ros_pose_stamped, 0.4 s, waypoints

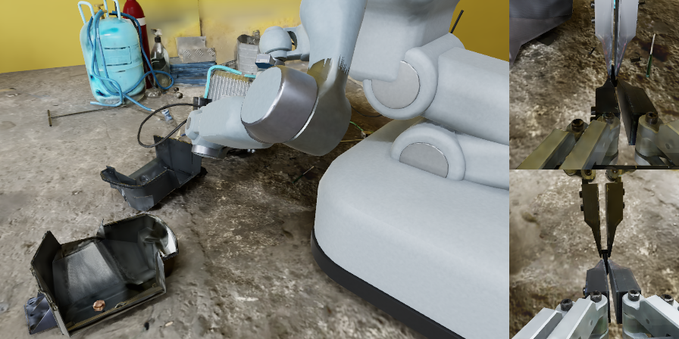R 311 97 173, -20 54 -82, 94 35 -1, 4. L 304 115 170, 28 -77 -57, -94 -34 0, 6. Camera -345 839 690, 57 -64 -52, -75 -66 0
right_pose: {position: {x: 0.3111, y: 0.0968, z: 0.1731}, orientation: {x: -0.546, y: -0.782, z: -0.169, w: 0.247}}
right_gripper: {position: 0.0045}
left_pose: {position: {x: 0.3044, y: 0.1147, z: 0.1695}, orientation: {x: 0.726, y: -0.509, z: 0.379, w: 0.264}}
left_gripper: {position: 0.0056}

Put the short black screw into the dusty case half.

right_gripper: {position: 0.0161}
left_pose: {position: {x: 0.3044, y: 0.1144, z: 0.1708}, orientation: {x: 0.727, y: -0.509, z: 0.378, w: 0.264}}
left_gripper: {position: 0.0000}
